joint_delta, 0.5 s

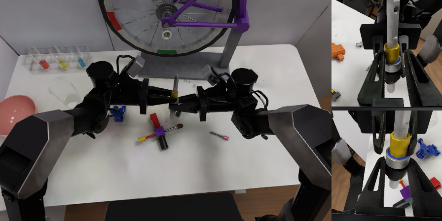R joints 20 115 -50 -56 66 19, 341 -46 182, 5 100 -6, 85 -7 -51, 26. L joints -29 124 -72 -48 -66 -24, 353 -37 207, -10 -100 -1, -86 8 50, 26. Camera 87 -3 696, 42 -3 -91, -7 -100 0

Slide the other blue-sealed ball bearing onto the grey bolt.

R500500500500500500474 L609381594718522605506
